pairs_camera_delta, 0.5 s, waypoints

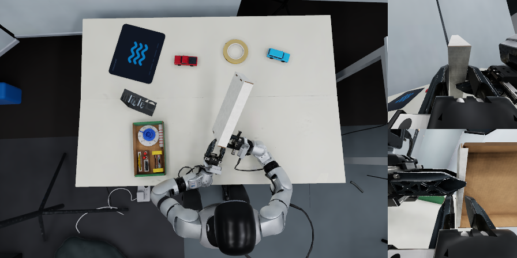R 106 37 1071, -94 -27 -22, 34 -87 -37, 22. L 100 54 1040, 32 -88 -36, 94 26 20, 34. Camera 1222, 0 -11 -99

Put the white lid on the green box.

R: position x=+41 y=+10 z=+10 rotation rx=+0.0 ry=-0.2 rz=+0.1 grip=+1 | L: position x=-26 y=-6 z=+9 rotation rx=+1.9 ry=-4.6 rz=-2.3 grip=-34
